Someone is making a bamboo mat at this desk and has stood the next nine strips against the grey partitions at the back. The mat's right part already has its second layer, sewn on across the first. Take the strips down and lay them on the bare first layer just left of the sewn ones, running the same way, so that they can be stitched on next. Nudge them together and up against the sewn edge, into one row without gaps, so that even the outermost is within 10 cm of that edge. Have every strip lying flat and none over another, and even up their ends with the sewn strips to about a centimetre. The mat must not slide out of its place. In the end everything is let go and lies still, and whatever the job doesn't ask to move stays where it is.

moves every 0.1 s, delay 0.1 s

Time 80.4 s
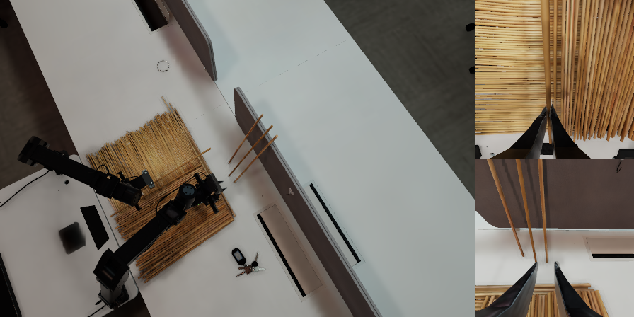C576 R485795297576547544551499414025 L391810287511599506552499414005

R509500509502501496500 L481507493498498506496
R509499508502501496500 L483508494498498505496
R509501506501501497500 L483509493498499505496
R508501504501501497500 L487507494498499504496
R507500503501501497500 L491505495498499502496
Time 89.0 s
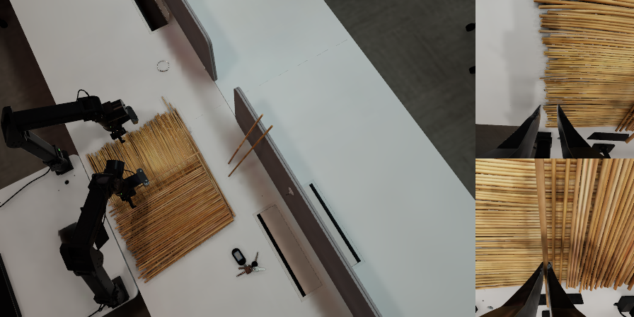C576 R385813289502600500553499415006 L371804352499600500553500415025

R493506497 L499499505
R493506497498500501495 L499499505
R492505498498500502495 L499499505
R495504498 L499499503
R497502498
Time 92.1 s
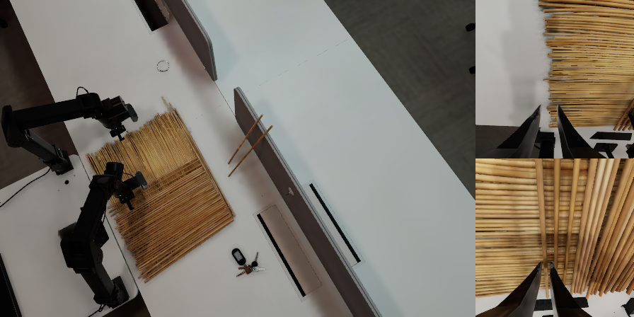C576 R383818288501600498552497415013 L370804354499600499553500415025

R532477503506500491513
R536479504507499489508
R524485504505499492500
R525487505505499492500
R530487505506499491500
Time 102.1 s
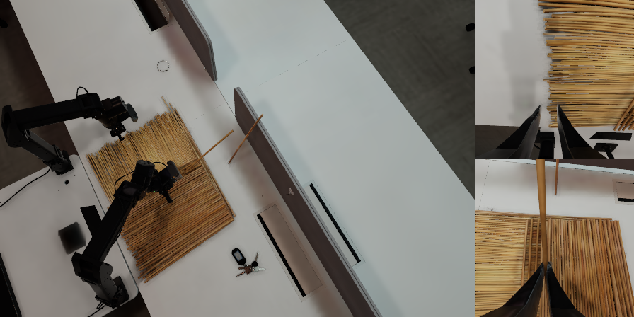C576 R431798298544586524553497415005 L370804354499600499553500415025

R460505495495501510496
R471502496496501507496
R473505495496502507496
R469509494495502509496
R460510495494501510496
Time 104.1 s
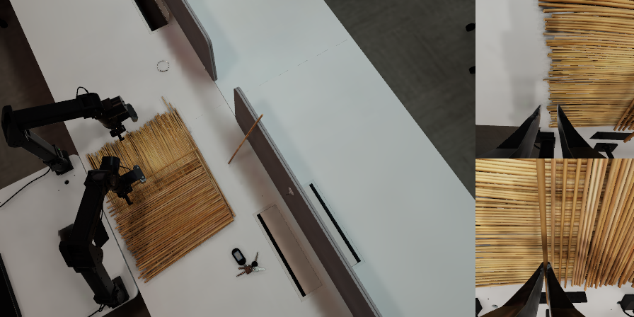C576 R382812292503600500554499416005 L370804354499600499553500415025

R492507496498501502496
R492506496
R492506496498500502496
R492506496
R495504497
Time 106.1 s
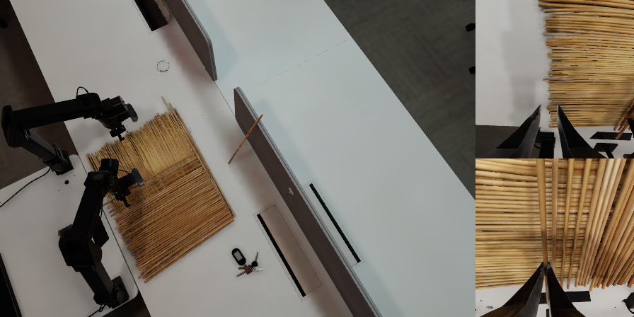C576 R378820290500600497554498416005 L370804354499600499553500415025

R501512503
R501509503
R501505502
R501503502
R501502501
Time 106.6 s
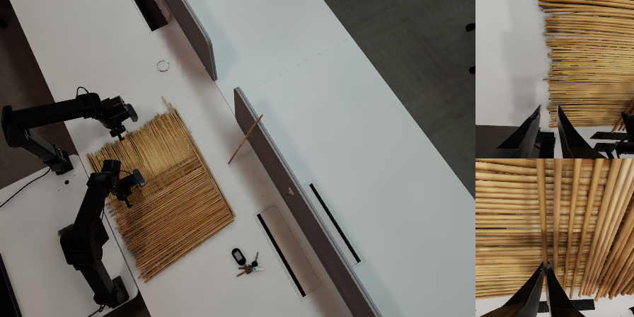C576 R378823290500600497554498416005 L370804354499600499553500415025

R501502501
R502501501500500500514
R502500502500500500508
R501501501500500500505
hold
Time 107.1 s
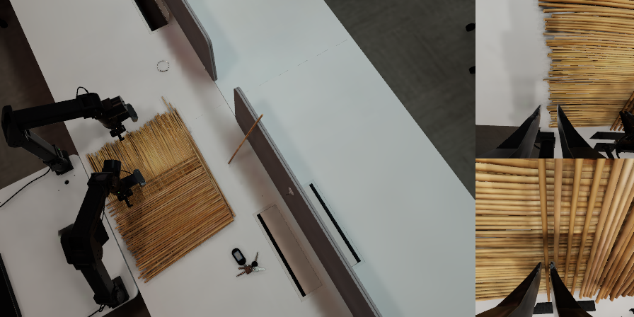C576 R378823291500600497553498415014 L370804354499600499553500415025

hold
hold
R500495500
R500489500
R507481502501500498500
R514475503502500497500
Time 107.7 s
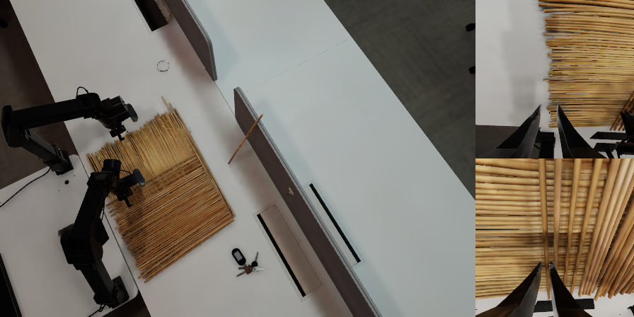C576 R379820291501600497553497415014 L370804354499600499553500415025

R525474505505500493513
R532476506506500490513
R536478508507500488508
R525484507505499492500
R526485508506499492500
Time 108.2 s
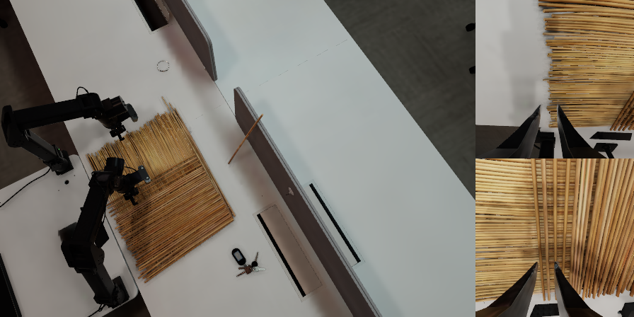C576 R392812293513599504552497415025 L370804354499600499553500415025

R530485509507499491500
R538483511508500488500
R528487508506500491500
R527489508506499491500
R531487510507499490500
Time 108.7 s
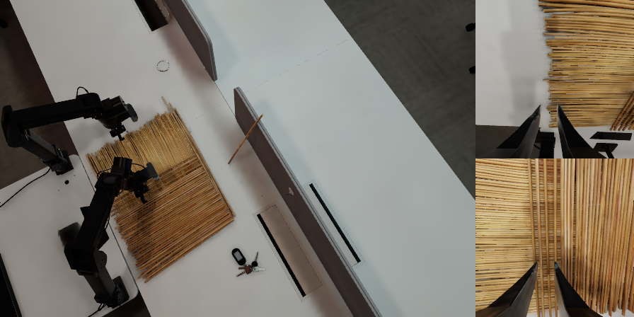C576 R404808297525596512552497415025 L370804354499600499553500415025

R539485511508500488500
R529487508506500491500
R528488509506499491500
R531488510507499490500
R539486512508500488500
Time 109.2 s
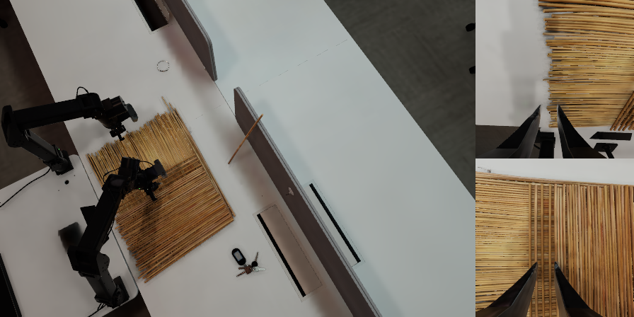C576 R421804301540589521552497415025 L370804354499600499553500415025

R529487509506500490500
R528488510506500490500
R531489511507499490500
R540487512508500488500
R530490509506500490500
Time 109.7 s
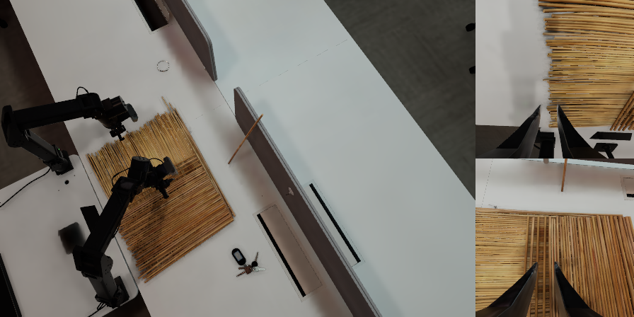C576 R434800304551581528551497414025 L370804354499600499553500415025

R529491511506500490500
R531493513506499490500
R540491513508500488500
R530492509506500490500
R529492511506500490500
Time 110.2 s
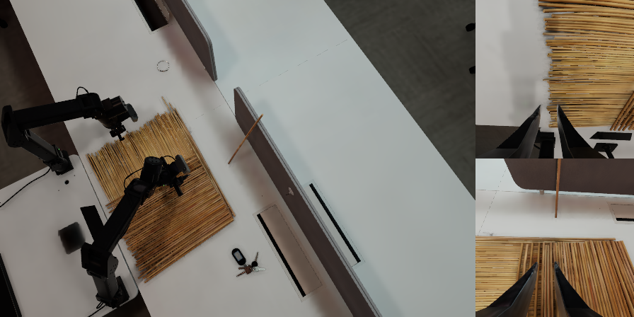C576 R449798308563570534550497414025 L370804354499600499553500415025

R531492514507499489500
R539491514508500488500
R530489510507500490500
R529490512507500490500
R531491515508499489500
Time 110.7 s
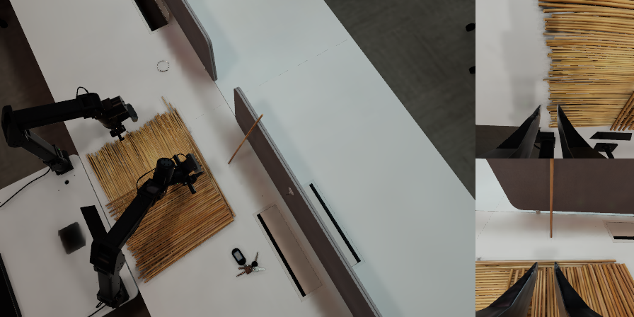C576 R461798313571558540551497414025 L370804354499600499553500415025

R537493515508500488500
R529491511507500490500
R523490512506499491500
R519491514506499492500
R519494512506499493500
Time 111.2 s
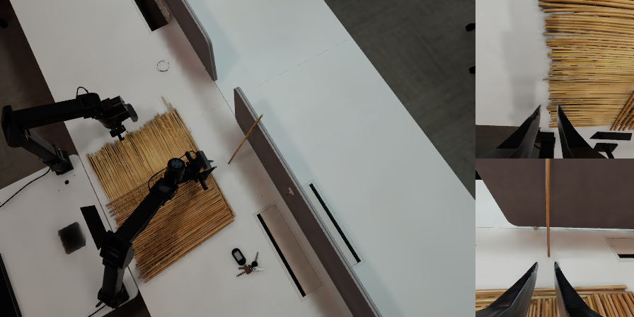C576 R475798318578545543550496413025 L370804354499600499553500415025

R516495509505499494500
R513493509505499495500
R510492508505499496500
R507493508504499496500
R508493507504499496500
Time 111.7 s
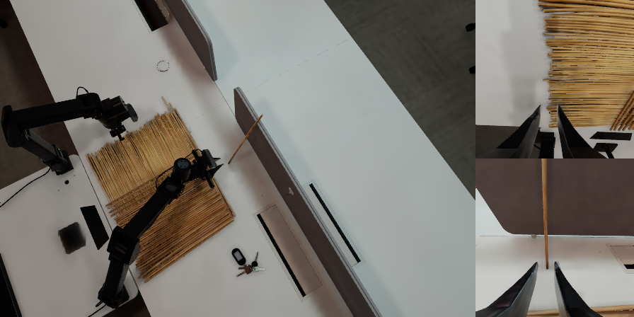C576 R480799320580540544549497413025 L370804354499600499553500415025

R509493507504499496500
R509493507504499496500
R506493506504499497500
R502493505503498498500
R501492504503498498500
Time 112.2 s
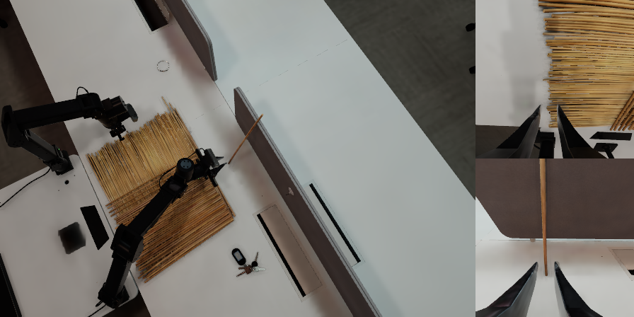C576 R483800321581537545549497413025 L370804354499600499553500415025

R501492504503499498500
R500492504503499499500
R500493503
R500494503
R500495502
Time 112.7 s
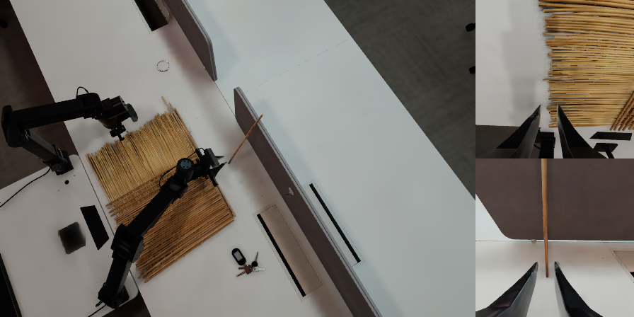C576 R483799321581536546550498413025 L370804354499600499553500415025

R500496501
R500497501
R500498500
hold
hold
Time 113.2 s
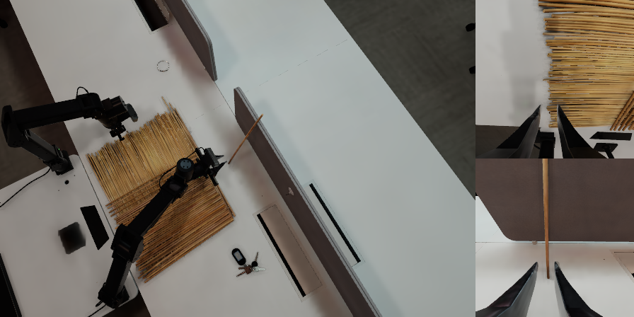C576 R483798322581535547550499414025 L370804354499600499553500415025

hold
R510503506
R520507512
R523513513
R522520509497500502500
R516516507497500501500
R511512506
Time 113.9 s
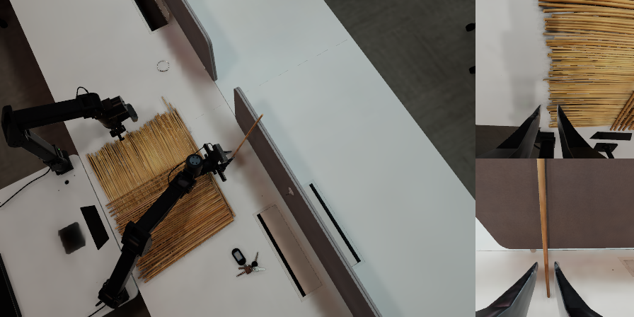C576 R492800327582534547550500413025 L370804354499600499553500415025

R505510505
R504509502
R502508500
R502507500
R501507500499500501475
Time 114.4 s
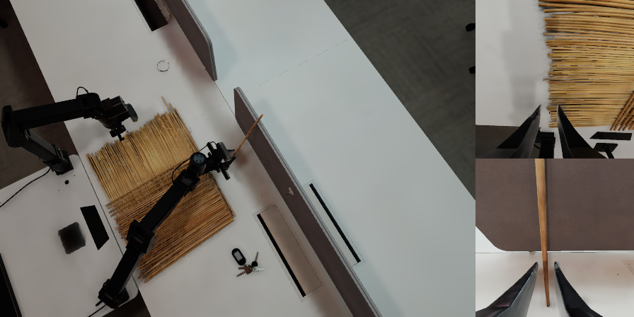C576 R494801329582534547550499413025 L370804354499600499553500415025

R500507500498500501475
R500507499498500501487
R500507499498500501495
R500507499499500501495
R500506499499500501495
R498501498
R496497498
R489490494
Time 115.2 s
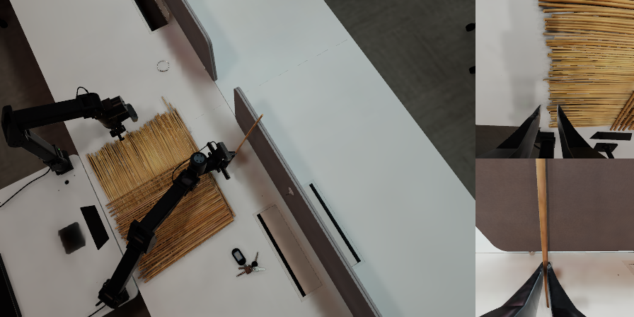C576 R494801329582534547550499413006 L370804354499600499553500415025

R482483490
R472479488498500502495
R467476488499500503495
R464475488500501504495
R476481491501501503495
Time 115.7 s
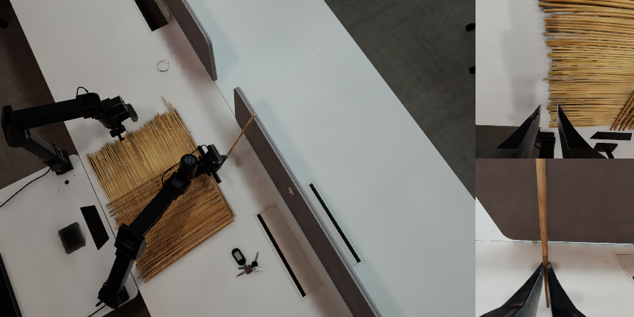C576 R481796323579542546552496414006 L370804354499600499553500415025

R476487490499501506495
R470492488496501509495
R463491487495501510495
R472490492498501507495
R473493491497502507495
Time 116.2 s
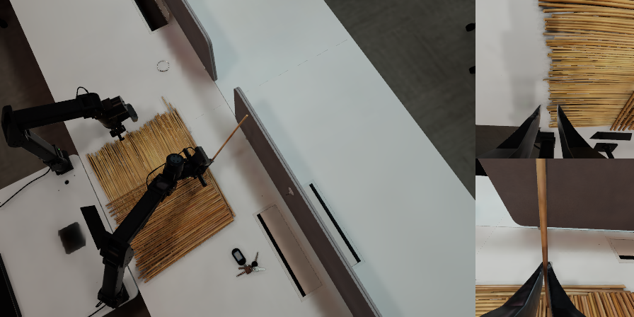C576 R468794319572554543553497415006 L370804354499600499553500415025

R469496488496502509495
R462496486495502510495
R472494492497501507495
R473497492497501508495
R469499490496501509495
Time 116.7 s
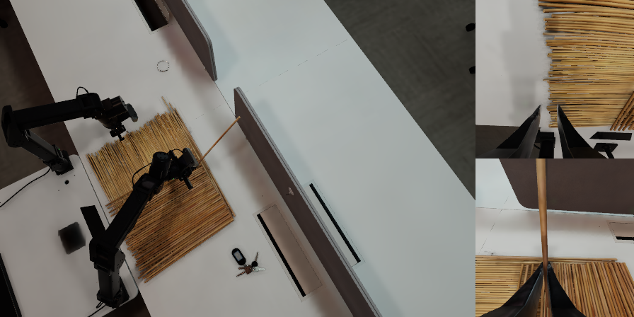C576 R455795314565567536552496415006 L370804354499600499553500415025

R462497490496501511495
R470495495498501507495
R472497493497501508495
R469498491496501509495
R461499491496501511495
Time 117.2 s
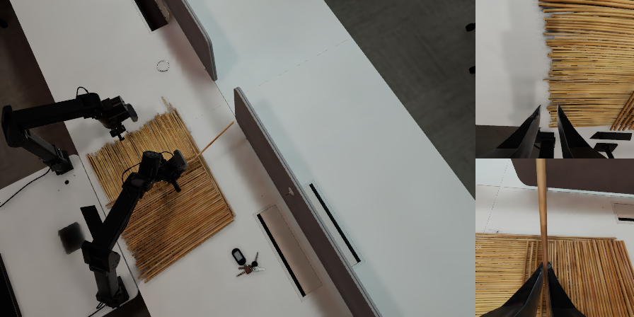C576 R438797309553580529552496415006 L370804354499600499553500415025

R471498494498501507495
R472499493497501507495
R469500492496501509495
R461501492495501511495
R471501494497501508495
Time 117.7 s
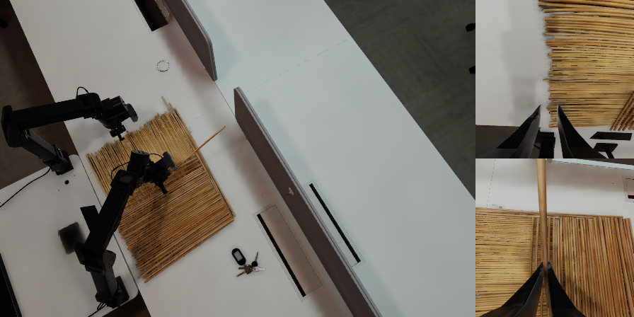C576 R423798306541588522553497415006 L370804354499600499553500415025

R472504493496501508495
R468506493495501509495
R460508492494500510495
R471506494496500508495
R473506493496501508495
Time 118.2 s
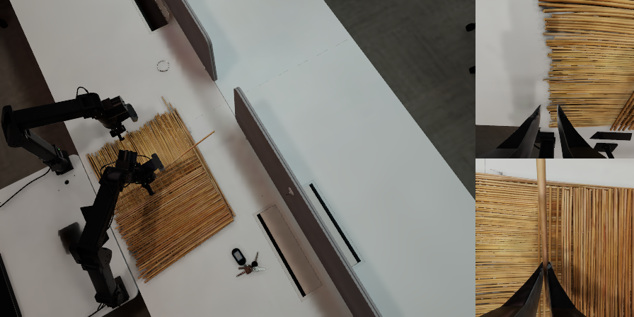C576 R409801303529594516554497416006 L370804354499600499553500415025

R469508493495502509495
R462510492494501510495
R471507494496500507495
R473508494496501507495
R470511493495501508495
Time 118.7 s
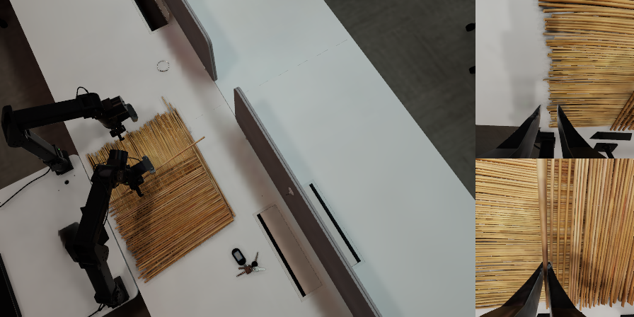C576 R396805301517598509553498416006 L370804354499600499553500415025

R463514491493500510495
R472510493495501508495
R479510493496501506495
R484510493497501505495
R483511494497501505495
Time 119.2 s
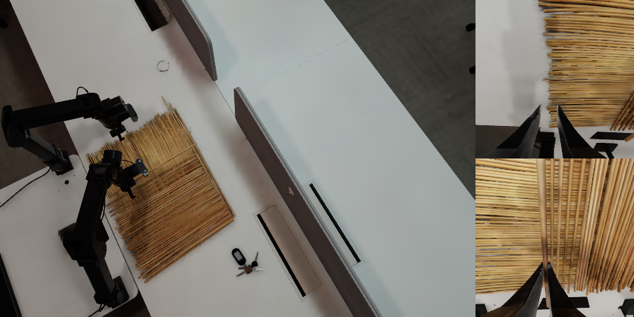C576 R386810298507600502554498416006 L370804354499600499553500415025

R485509496498501504495
R488507496498500503495
R490505497
R492505497498500502495
R492505497
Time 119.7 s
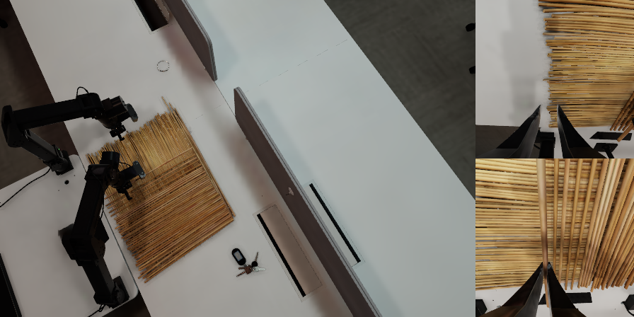C576 R381814297502600499554498416006 L370804354499600499553500415025

R492504497498501502495
R492504497
R494502497
R497501498
R498499499
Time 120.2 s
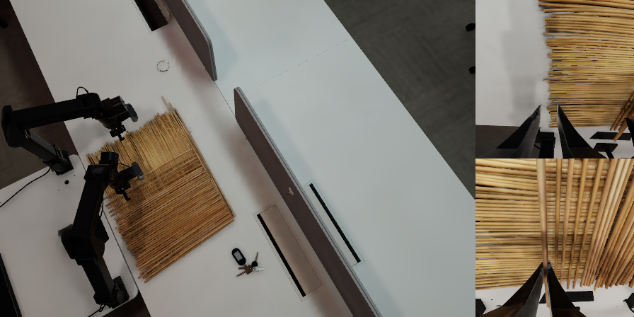C576 R378815296500600497554498416006 L370804354499600499553500415025

hold
hold
hold
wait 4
R501507499
R502514500500499501495
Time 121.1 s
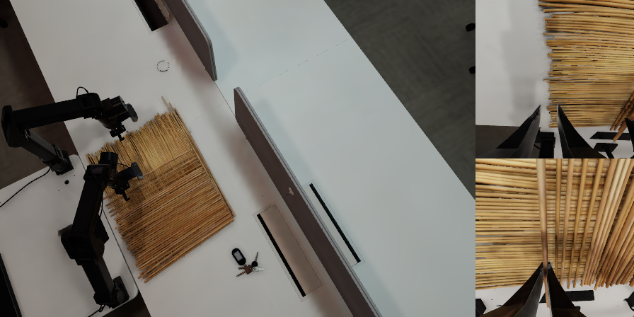C576 R378817295500600496553497415006 L370804354499600499553500415025

R502516502
R503515504
R502514502
R501511501
R501507502
